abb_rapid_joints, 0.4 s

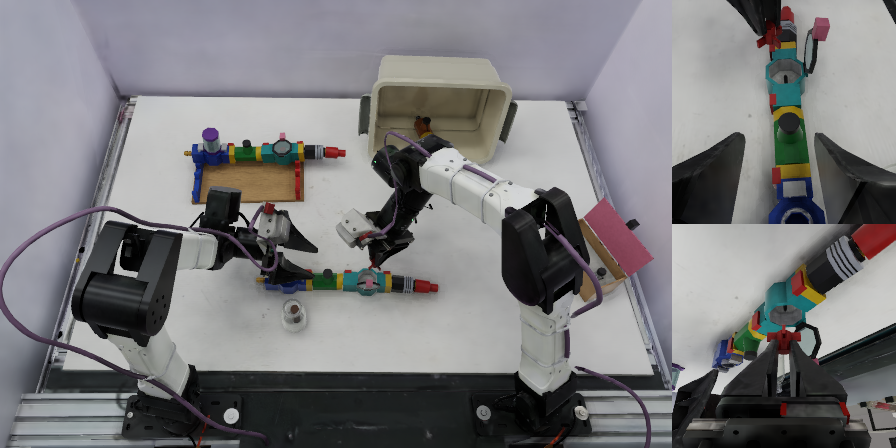R joints 33 116 94 -72 -38 -95, 269 -39 93, -39 48 -79, -80 -60 3, 12. L joints -12 98 38 11 77 48, 267 87 86, -6 -98 -17, -100 6 0, 50. Camera -184 49 954, 52 -1 -85, -1 -100 1
T_ROB_R: MoveAbsJ [32.9,116.4,93.7,-72.4,-37.7,-94.6], vmax, fine, tool0;
T_ROB_R: g_MoveTo 12.3;
T_ROB_L: MoveAbsJ [-11.8,98.4,38.4,11.4,77.0,47.8], vmax, fine, tool0;
T_ROB_L: g_MoveTo 49.7;

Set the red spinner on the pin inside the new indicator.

T_ROB_R: MoveAbsJ [33.9,117.6,91.5,-71.6,-42.2,-98.7], vmax, fine, tool0;
T_ROB_R: g_MoveTo 0.0;
T_ROB_L: g_MoveTo 49.9;
